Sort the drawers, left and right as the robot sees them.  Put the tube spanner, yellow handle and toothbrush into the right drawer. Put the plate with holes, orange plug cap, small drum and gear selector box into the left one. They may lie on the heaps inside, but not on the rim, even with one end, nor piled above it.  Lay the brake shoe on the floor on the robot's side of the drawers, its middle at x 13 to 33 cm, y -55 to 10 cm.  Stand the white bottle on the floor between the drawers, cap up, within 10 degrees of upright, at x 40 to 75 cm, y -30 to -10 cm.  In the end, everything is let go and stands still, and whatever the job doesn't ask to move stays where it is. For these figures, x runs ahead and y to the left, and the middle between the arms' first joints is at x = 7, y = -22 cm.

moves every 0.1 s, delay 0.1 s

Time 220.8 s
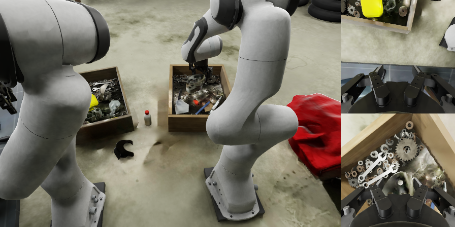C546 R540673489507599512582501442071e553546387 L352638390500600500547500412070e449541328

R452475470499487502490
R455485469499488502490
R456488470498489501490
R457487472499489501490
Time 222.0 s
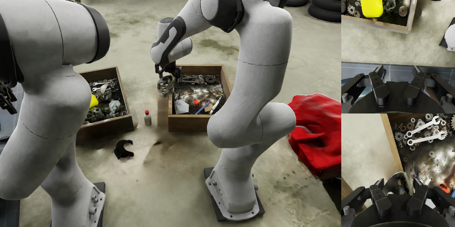C546 R496669473500599513596504471071e545543381 L352638390500600500547500412070e449541328

R459483482500490499490
R458484483500490499490
R457486484500490499490
R457488485500490499490
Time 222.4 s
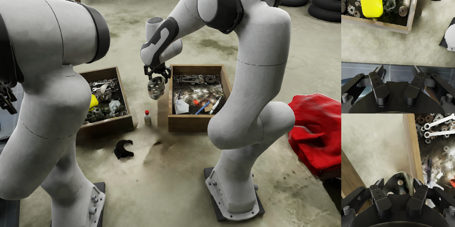C546 R482667468499599513598504481071e542543380 L352638390500600500547500412070e449541328

R456491486500490499490
R455492487500490499490
R454493488500490499490
R453493488500491499490
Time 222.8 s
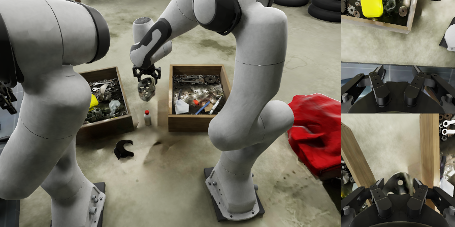C546 R469666464497599513600504492071e538545380 L352638390500600500547500412070e449541328

R453493488500491499490
R453493488500491499490
R453492488500490499490
R453492488500490499490
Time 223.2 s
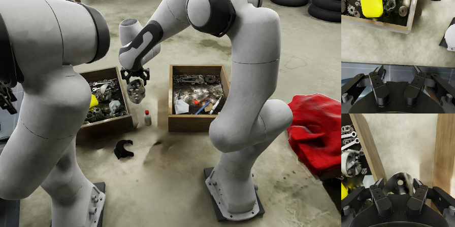C546 R455666460496599513600504501071e534547382 L352638390500600500547500412070e449541328

R453492488500490499490
R452492488500490499490
R452493488500490499490
R452493488500490499490
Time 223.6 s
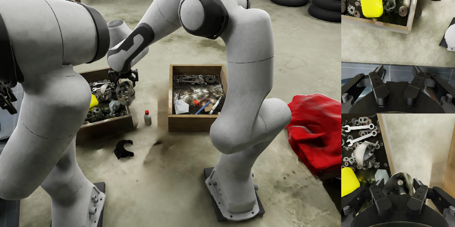C546 R441665455495599513599504511071e529551384 L352638390500600500547500412070e449541328

R453500489500488499490
R454507490500486499490
R457512491500485499490
R469520494499485499490
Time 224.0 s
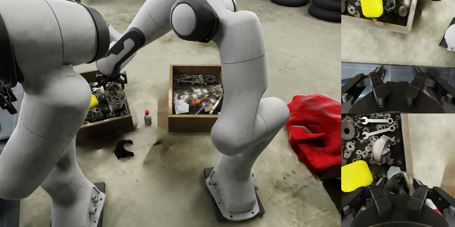C546 R427668451494599512597504522071e523556387 L352638390500600500547500412070e449541328

R480523498499486499490
R489522501500488499490
R493511504500491500490
R495506504501493501490
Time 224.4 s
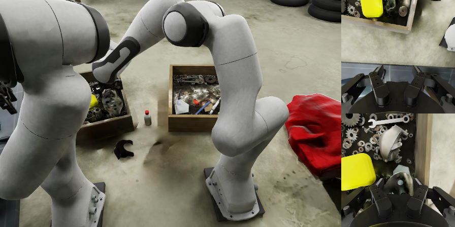C546 R424678450494599510595502532071e519561391 L352638390500600500547500412070e449541328

R497501505501494501490
R498500505501495501490
R499499505501495501490
R499498504501495501490
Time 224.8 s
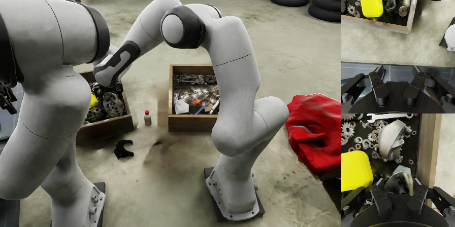C546 R424682450494599510594502534071e518563393 L352638390500600500547500412070e449541328

R499498504501496501490
R500498504501496501490
R500499504501497501490
R501499505501497501490
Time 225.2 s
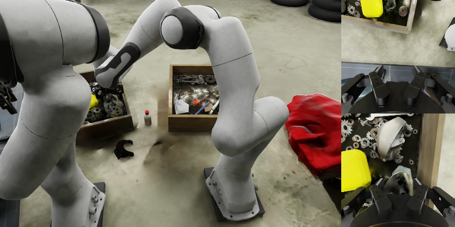C546 R424683450494599510594502535071e518564393 L352638390500600500547500412070e449541328

R501499504501497501490
R501499504501497501490
R501499504501497501490
R501499504501497501490
R501499504501497501490
R501499504
R502499503
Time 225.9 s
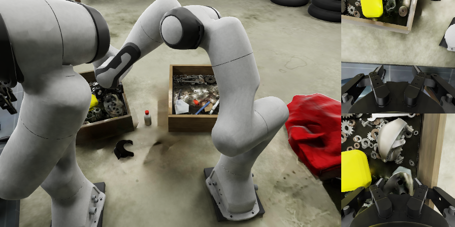C546 R423683451493599510593503537071e518564394 L352638390500600500547500412070e449541328

R502499501
R502499500
R502499499
R502499498
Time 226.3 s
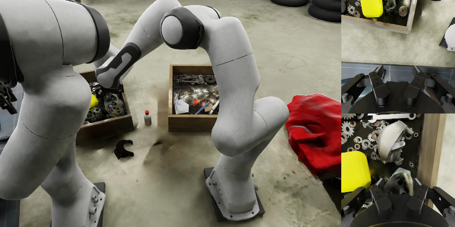C546 R423683452492599511593503537071e518564394 L352638390500600500547500412070e449541328

R502499498
R502499498
R502499498500500500514
R502499498500500500510
R502499498500500500510
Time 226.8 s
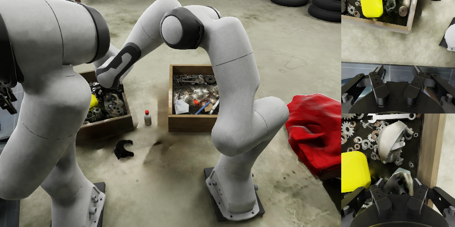C546 R423683452492599511593504538076e518564394 L352638390500600500547500412070e449541328

R503500499500500499505
R505499500
R504499500
R504499500
R504499500
R504499500
R505499500
R504499500
R505487500
R505475500
R513461501
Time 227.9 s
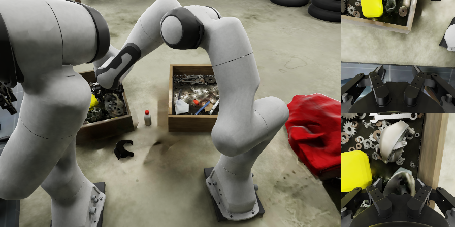C546 R423683451492599511592504538081e519563393 L352638390500600500547500412070e449541328

R521449500499499499500
R533452498498498499463
R541459493497498500463
R547469490496498500465
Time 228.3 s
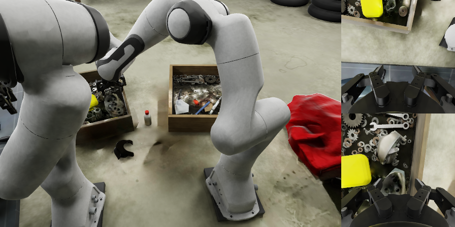C546 R430672455493599511592502540065e524558391 L352638390500600500547500412070e449541328

R549479488496499500479
R548485487496499501493
R544488487497499502500
R542489487497499503500
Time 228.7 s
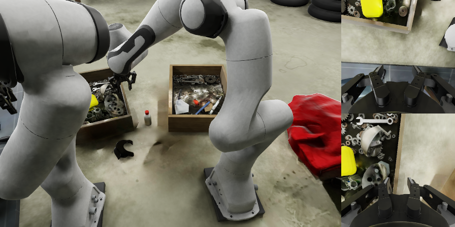C546 R446669454494599508591502542044e532550387 L352638390500600500547500412070e449541328

R542489488498499503500
R541489489498499503500
R542488490498499503500
R542488491499499503500
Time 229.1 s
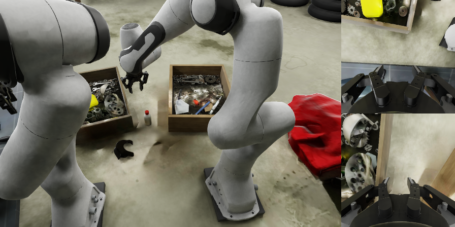C546 R461669453494600506590503544044e539546382 L352638390500600500547500412070e449541328

R540487492499499503500
R540487492
R540487492499499503500
R539488492
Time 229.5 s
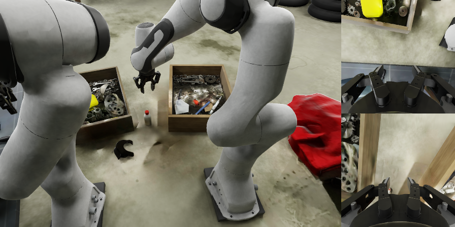C546 R476669453494600504589504545044e544542377 L352638390500600500547500412070e449541328

R540488493499499503500
R540488494
R539488495500499503500
R539488496
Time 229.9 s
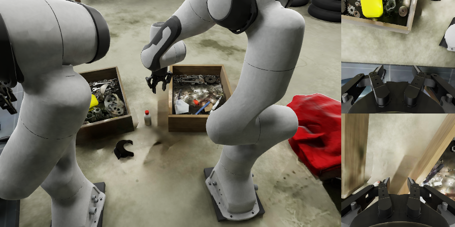C546 R490669452493600502588505547044e547539371 L352638390500600500547500412070e449541328

R540488497500499502500
R539488497
R539488498500499503500
R539488497500499503500
